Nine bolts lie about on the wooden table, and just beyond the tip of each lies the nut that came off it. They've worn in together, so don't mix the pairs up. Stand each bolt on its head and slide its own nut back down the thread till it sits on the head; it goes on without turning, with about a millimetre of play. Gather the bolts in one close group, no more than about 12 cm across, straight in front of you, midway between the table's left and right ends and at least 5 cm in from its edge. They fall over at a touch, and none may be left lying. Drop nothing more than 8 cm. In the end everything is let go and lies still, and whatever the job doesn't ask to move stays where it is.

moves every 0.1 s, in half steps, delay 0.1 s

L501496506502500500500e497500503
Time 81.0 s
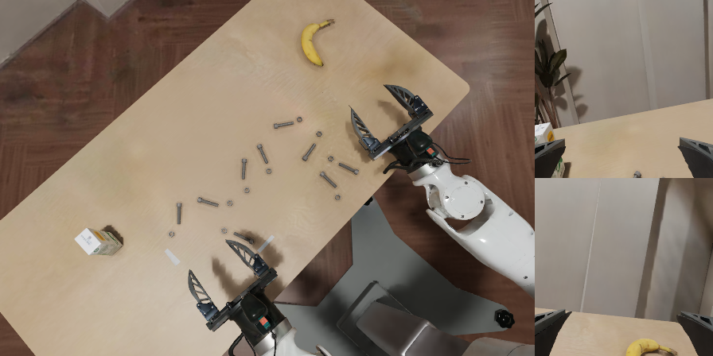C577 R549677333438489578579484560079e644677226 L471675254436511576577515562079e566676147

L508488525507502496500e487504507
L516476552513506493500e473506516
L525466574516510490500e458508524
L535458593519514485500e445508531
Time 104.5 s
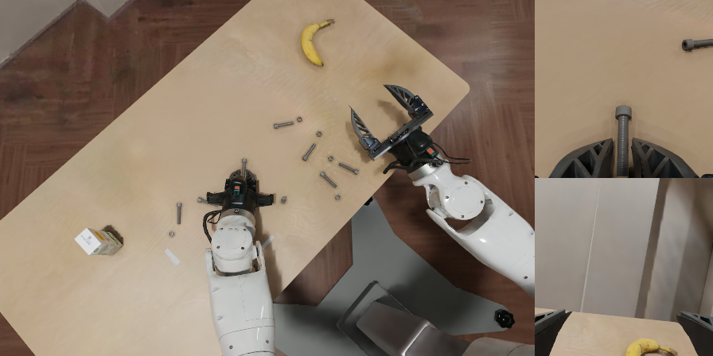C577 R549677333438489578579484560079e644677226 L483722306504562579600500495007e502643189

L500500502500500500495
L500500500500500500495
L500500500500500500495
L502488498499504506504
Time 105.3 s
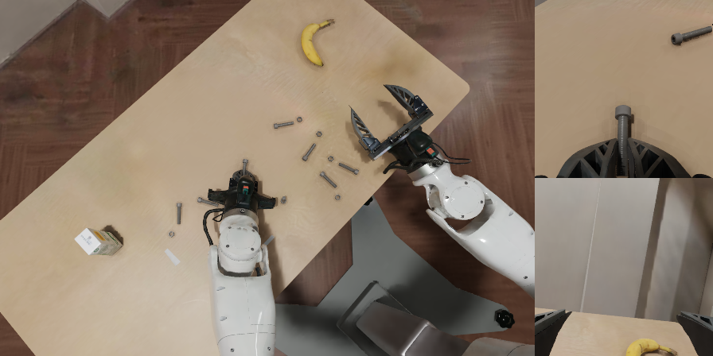C577 R549677333438489578579484560079e644677226 L484718303499565576594527479007e498637187

L521470477487554581500
L525474474483558582500
L524476472481558580500
L522478470479560579500
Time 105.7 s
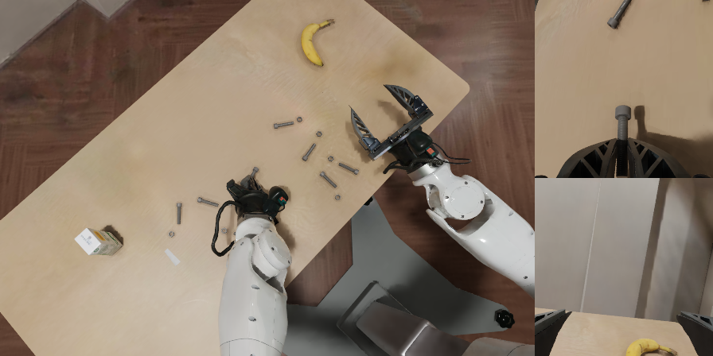C577 R549677333438489578579484560079e644677226 L488713298489570571549566443007e494625186

L524480470478560577500
L526480472474562576500
L530484471471562574500
L526482472469562572500
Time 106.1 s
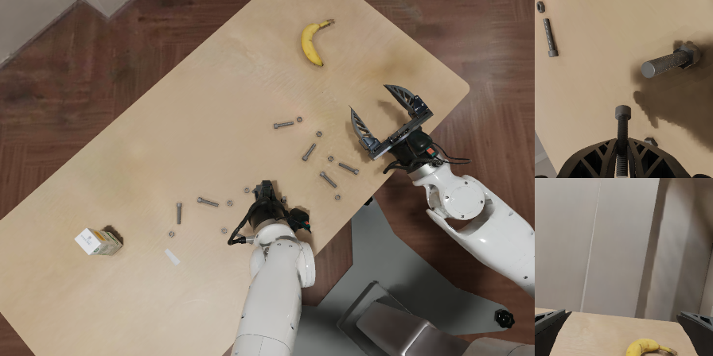C577 R549677333438489578579484560079e644677226 L493710292479573565481562424007e494611193

L526486470467564571500
L522488470466564569500
L522494469464562568500
L520502471469550556500
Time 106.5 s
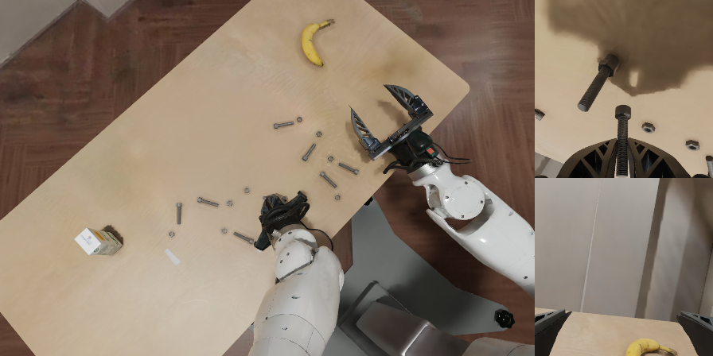C577 R549677333438489578579484560079e644677226 L498709285469576558426519435007e501597205

L521510473475542543500
L512518481485522524500
L506522488494506508500
L501516496e496516499
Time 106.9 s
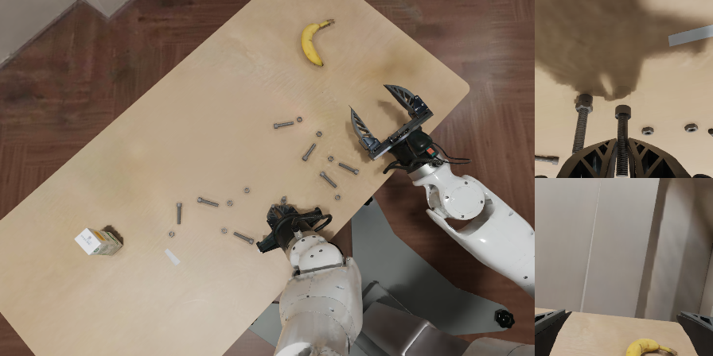C577 R549677333438489578579484560079e644677226 L501712282465576555414497449007e509592213

L500506498
hold
hold
hold
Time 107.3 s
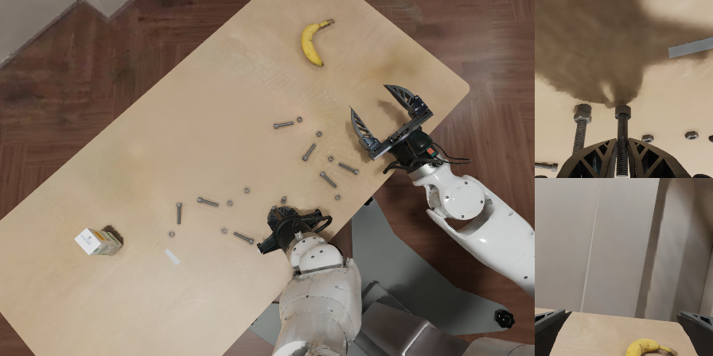C577 R549677333438489578579484560079e644677226 L501713282465576555414497449007e508594213

L500504500
L500508500502498498500
L500510500
L498508500502496498500
L500506502502498498514
L500502502502498498514
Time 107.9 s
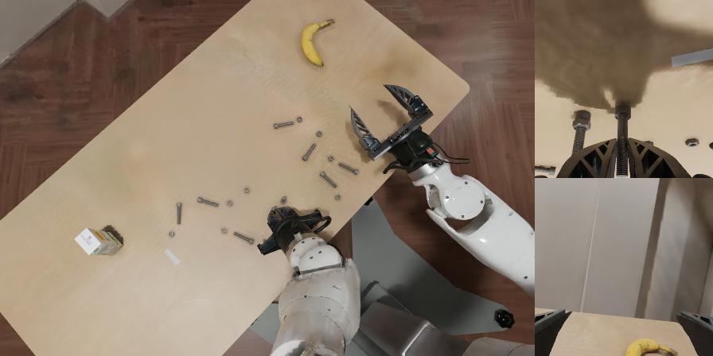C577 R549677333438489578579484560079e644677226 L501715281465576555415499448010e508595213

L498500502502500500511
hold
hold
hold
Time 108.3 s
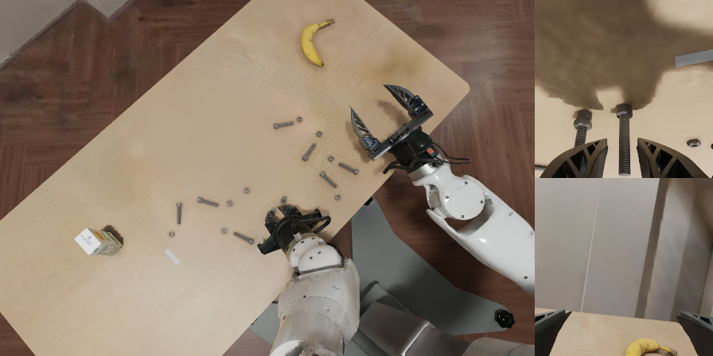C577 R549677333438489578579484560079e644677226 L501715282465576555415499448020e507594212

hold
L500484500
L500468500
L493442506504484491500
L488426511508470480500
L487440517519446465500
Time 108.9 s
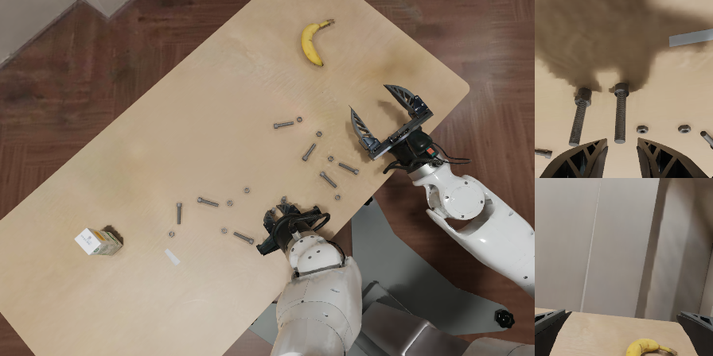C577 R549677333438489578579484560079e644677226 L499705282465577553421506439020e505592208

L487466517526426453500
L493490514527418449500
L491496514528418451500
L495502513530418452500
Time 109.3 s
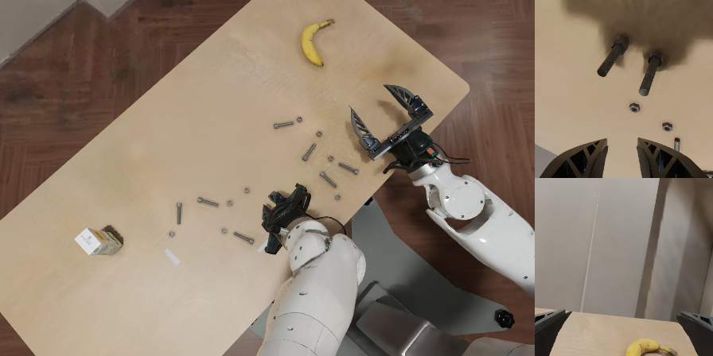C577 R549677333438489578579484560079e644677226 L496701285462579547473540412020e498598200

L492504512531416454500
L494508512531414454500
L494508512531414456500
L496512509532414458500e507554503
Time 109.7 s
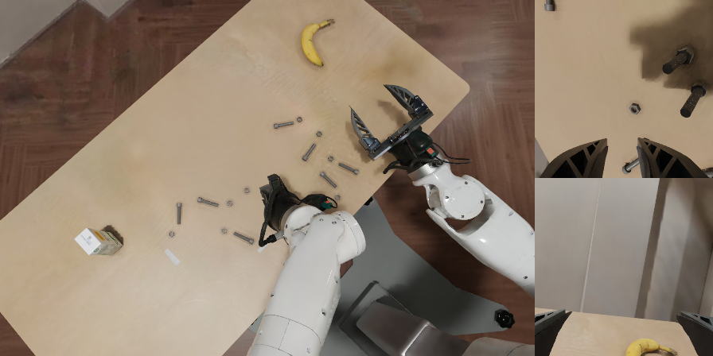C577 R549677333438489578579484560079e644677226 L494701287459581541541557429020e495612195

L496516509532414458500e513520522
L487508513534404462500e516524525
L480510513538388459500e521566514
L481516508541376456500e528592508
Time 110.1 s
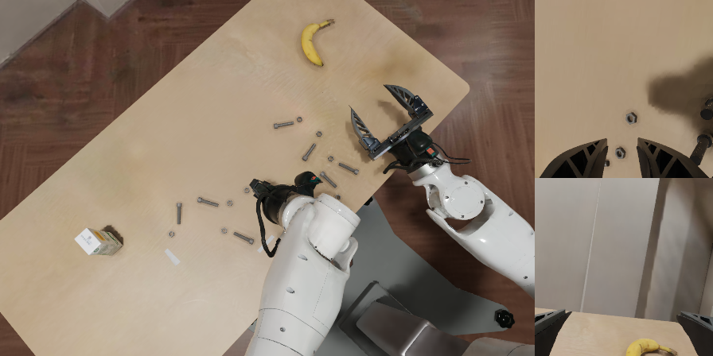C577 R549677333438489578579484560079e644677226 L493702290460583539574554461020e496620196

L484526502543372454500e535596511
L485532495541370454500e540588514
L488536492539376456500e543576519
L494538499535398465500
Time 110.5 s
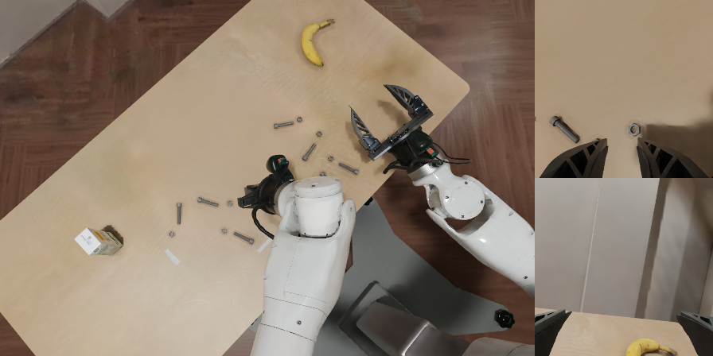C577 R549677333438489578579484560079e644677226 L489706291455585528582527551020e502634199

L494534510533412474500
L494536510528430479500
L494538510523444485500
L493536506510470492500
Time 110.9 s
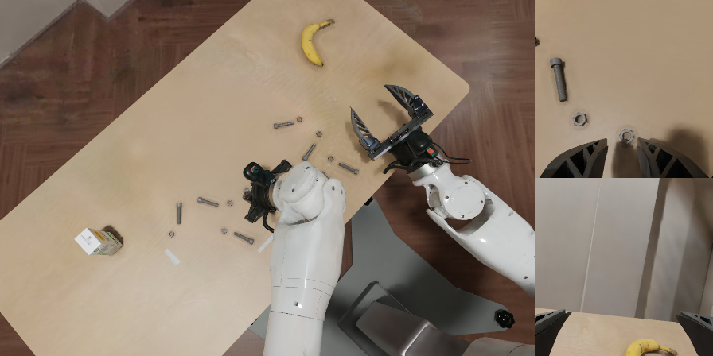C577 R549677333438489578579484560079e644677226 L486713293454586522546502589020e509642202

L497530507503492497500
L499516504
L502506502
L503500505
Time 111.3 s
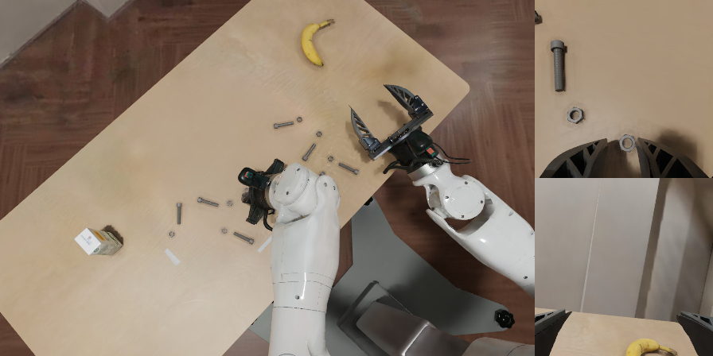C577 R549677333438489578579484560079e644677226 L486717293454586521542500591020e511644203

L503498505
L503498503
L505498503
L505498503
L503498503
L503498503
L503498503
L503498503
L503498503
hold
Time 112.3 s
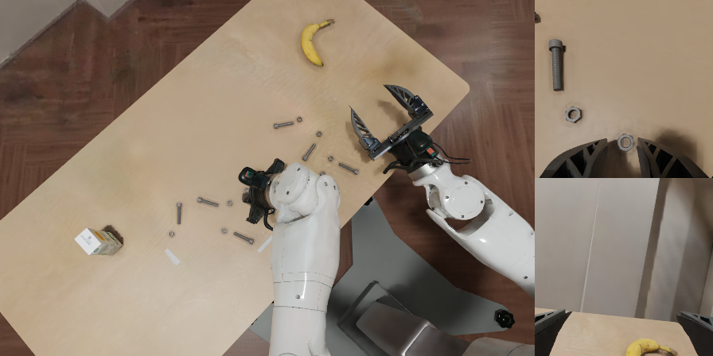C577 R549677333438489578579484560079e644677226 L486717293454586521543500590020e511644204

hold
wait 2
L498508500500494500500
L495518503500488500500
L495524503500484498500
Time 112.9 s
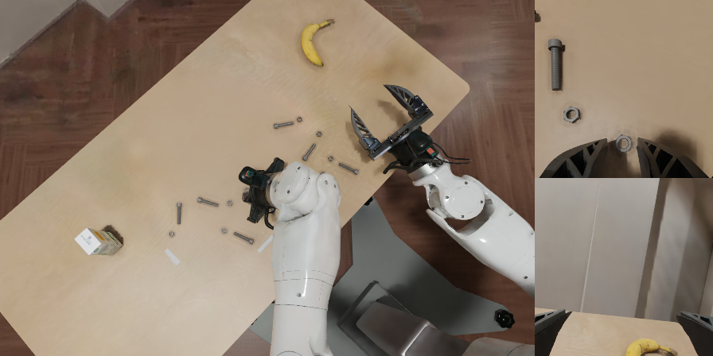C577 R549677333438489578579484560079e644677226 L486718294453586521540500592020e513644205

L494524501500484498500
L496518499500488500500
L498514498498492500500
L498508498498496500494
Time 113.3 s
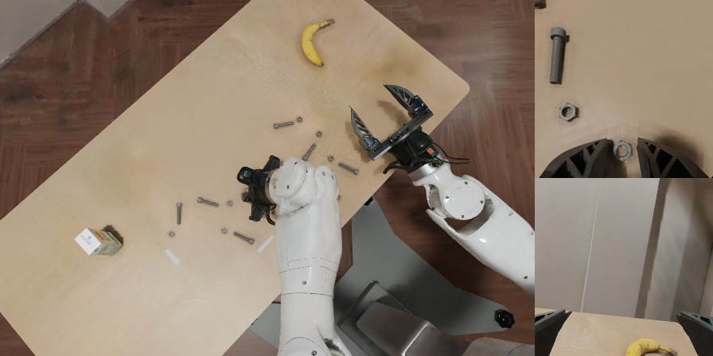C577 R549677333438489578579484560079e644677226 L485722294452586515531500595020e517644209

L498504500500498500494
L498500500502500500490
L500500500500500500491
L500500500500500500492
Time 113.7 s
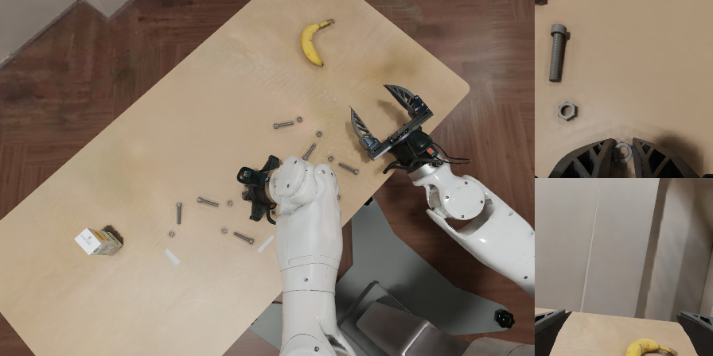C577 R549677333438489578579484560079e644677226 L485722295452586515530500595013e518644210

L500502498500500500493
L500500500500500500495
L500500500500500500504
hold
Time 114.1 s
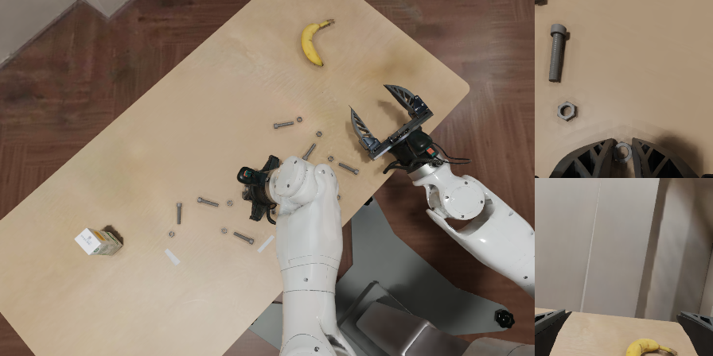C577 R549677333438489578579484560079e644677226 L485722295452586515530500595013e517644210

hold
L500486498
L500470498
L508440492507514503500
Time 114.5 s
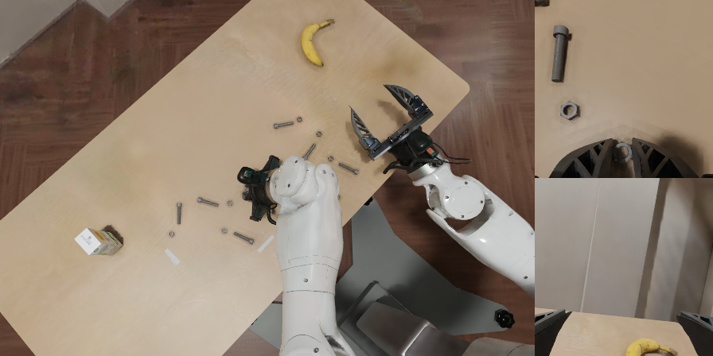C577 R549677333438489578579484560079e644677226 L485719294451586515530501595013e515644206

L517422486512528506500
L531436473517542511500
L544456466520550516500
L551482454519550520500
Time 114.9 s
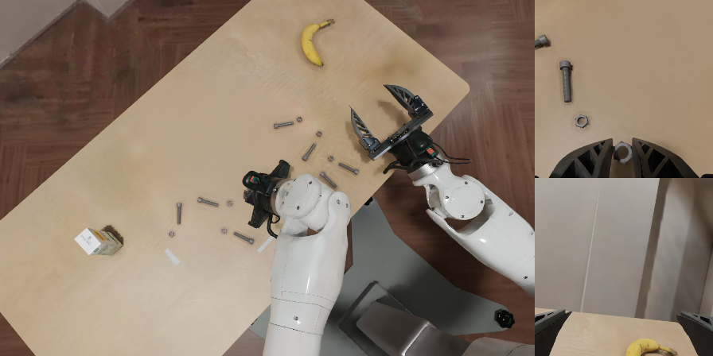C577 R549677333438489578579484560079e644677226 L489706290451579537554494584013e504643192

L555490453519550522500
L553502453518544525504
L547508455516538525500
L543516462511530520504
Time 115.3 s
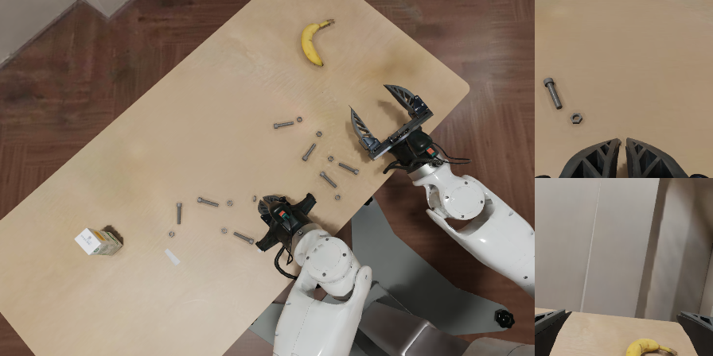C577 R549677333438489578579484560079e644677226 L498704283453562563578496562002e498643175

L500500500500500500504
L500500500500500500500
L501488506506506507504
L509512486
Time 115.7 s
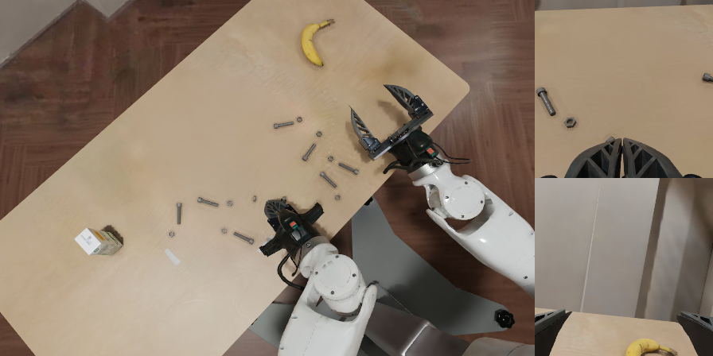C577 R549677333438489578579484560079e644677226 L499703282454559566581497559000e498643172

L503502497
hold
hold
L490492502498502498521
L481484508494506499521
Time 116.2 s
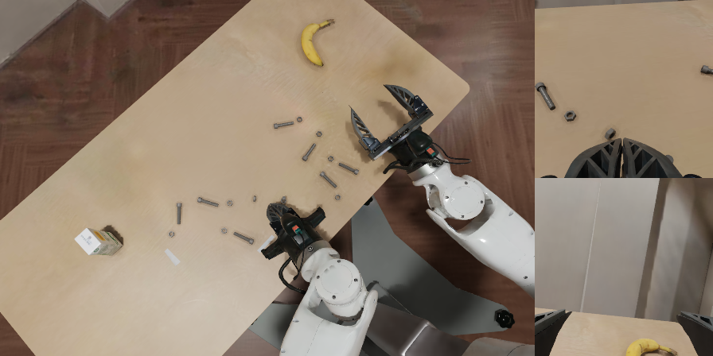C577 R549677333438489578579484560079e644677226 L500704281455560566582498558003e497642171

L472484514481520498514
L469496517470532496500
L459506519468540495500
L463518518468544493500
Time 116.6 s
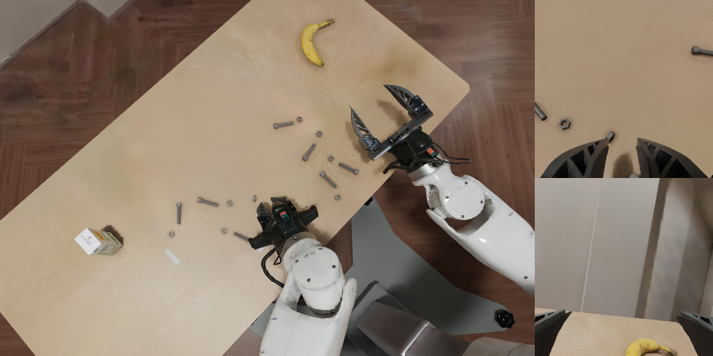C577 R549677333438489578579484560079e644677226 L497705285473574562593503536020e494635173

L462532515470546492500
L467540518474548494500
L468548513480538494500
L472550510487528495500
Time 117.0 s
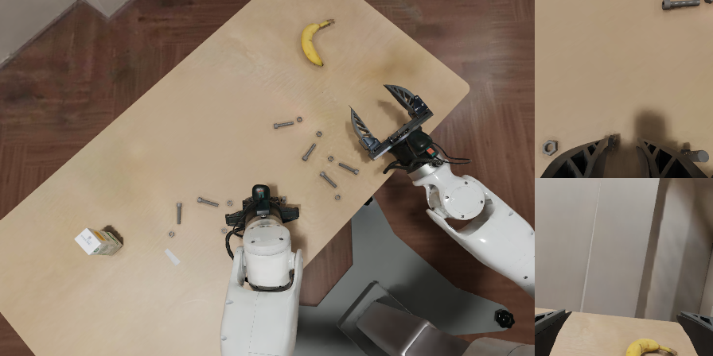C577 R549677333438489578579484560079e644677226 L492712288498585553600501503020e493629180

L480544504493514497500
L486534501
L498524498
L502520498
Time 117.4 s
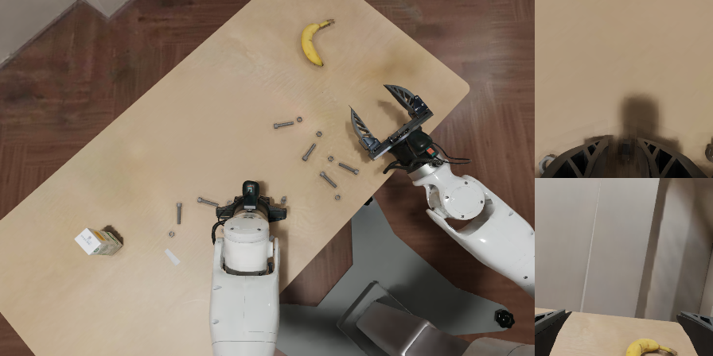C577 R549677333438489578579484560079e644677226 L489719289502586550600500497020e494629186

L498512500
L496506499
L494502499
L492500500
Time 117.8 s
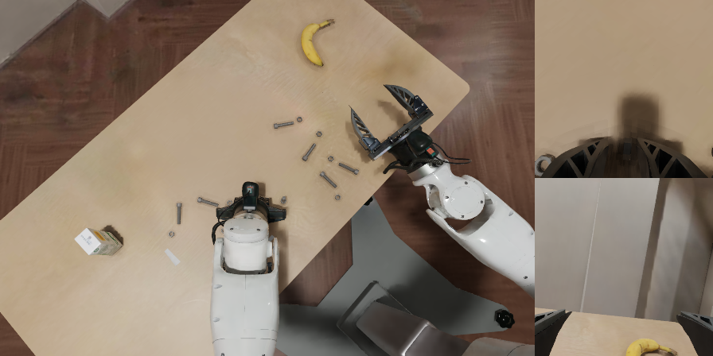C577 R549677333438489578579484560079e644677226 L489721289502587550600500497020e494629186

L488498501
L490496500
L490494500
L490494500
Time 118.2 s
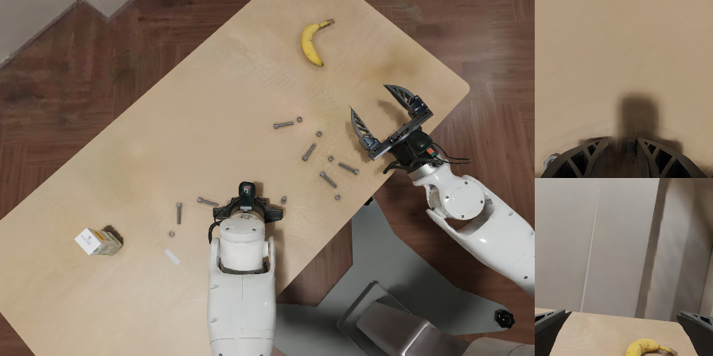C577 R549677333438489578579484560079e644677226 L487720289502587550600500497020e494629186

L492494500
L496494499
L504490491
L509488486
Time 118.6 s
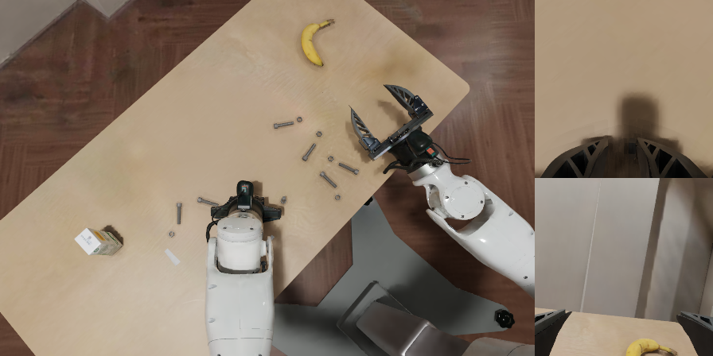C577 R549677333438489578579484560079e644677226 L487719289502587550600500497020e494628186

L508492490
L503496497
hold
hold
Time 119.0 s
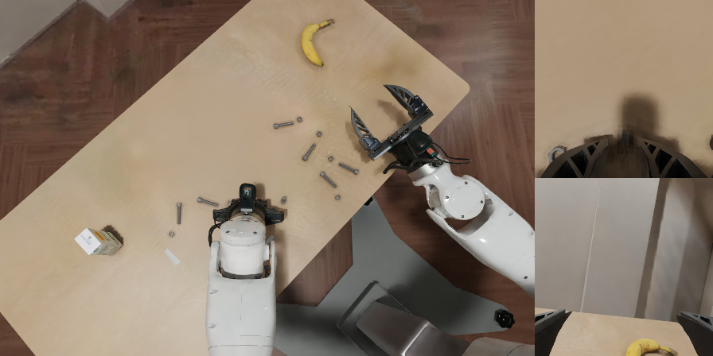C577 R549677333438489578579484560079e644677226 L488718287502587550600500497020e493627185

hold
L500488500497506505500
L500476500494514512500
L501472504486538528500
L503476503478558540500
L504482507471572545500
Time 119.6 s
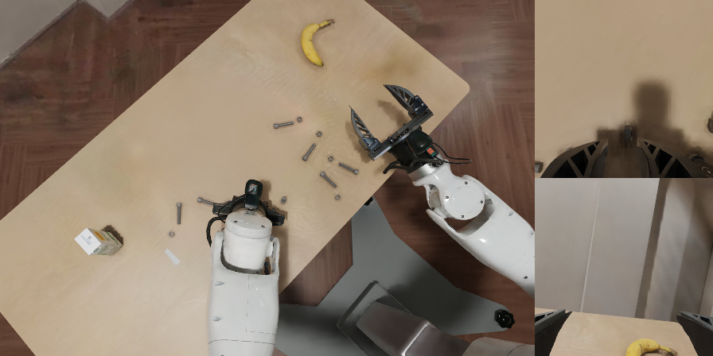C577 R549677333438489578579484560079e644677226 L488713287498591541595515471020e494620190

L497490505466578549500
L495496507463582545500
L494500508460584542500
L491504506459582538500
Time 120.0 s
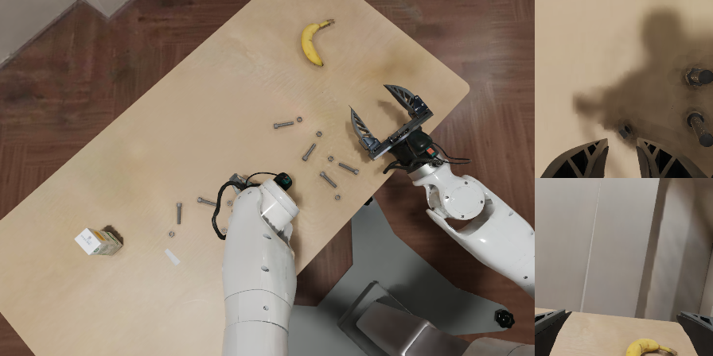C577 R549677333438489578579484560079e644677226 L489713288487597521554525419020e501610206

L493508506458580532500
L492510502462568525500
L493510504469554519500
L494514501478534511500
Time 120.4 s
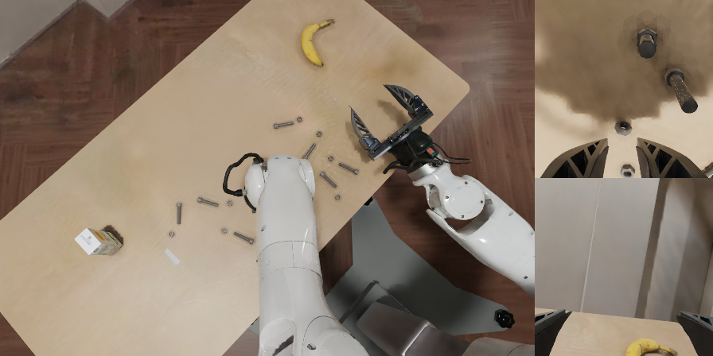C577 R549677333438489578579484560079e644677226 L489715288478597506509508401020e512608218

L498514500487520505500
L498510498495510503500
L498504498
hold
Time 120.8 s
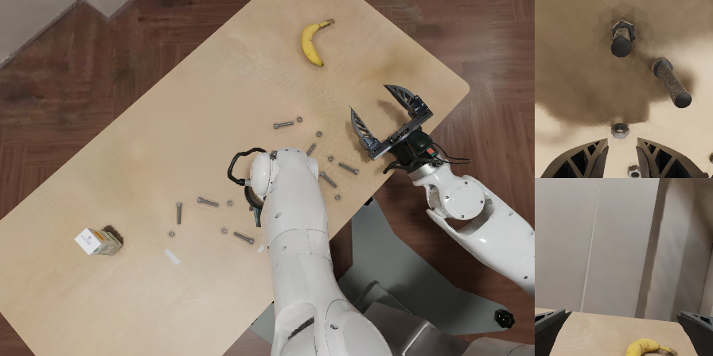C577 R549677333438489578579484560079e644677226 L488716289474597501495500400020e516611222

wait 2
L502510502
L500518502500504500500
L500522500
L498522498498504500500
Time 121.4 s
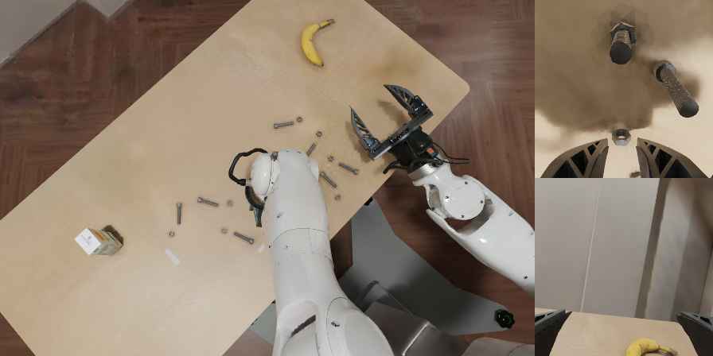C577 R549677333438489578579484560079e644677226 L488719289474597502494500400020e517613222

L500518500
L500512500
L498506500500502500494
L498504502500502500494
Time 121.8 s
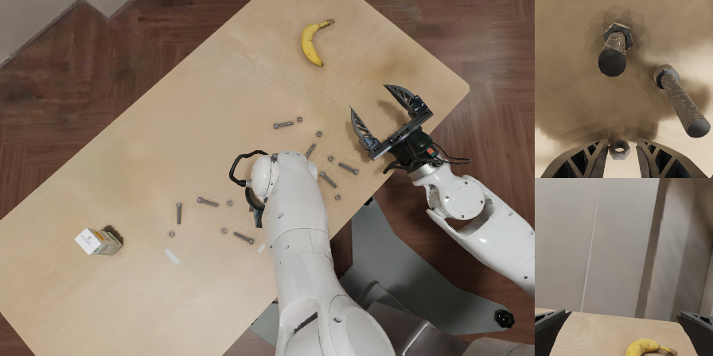C577 R549677333438489578579484560079e644677226 L488722289474597501491499400018e518615223

L498502500500500500490
L500500500500500500491
L500500500500500500492
L500500500500500500495
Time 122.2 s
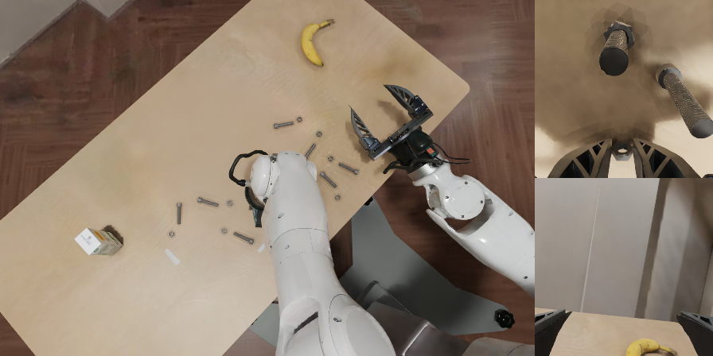C577 R549677333438489578579484560079e644677226 L488722289474597502491499400014e517615223

L500490500503496497495
L500478500507492496504
L496472501519476485500
L498474502529462475500
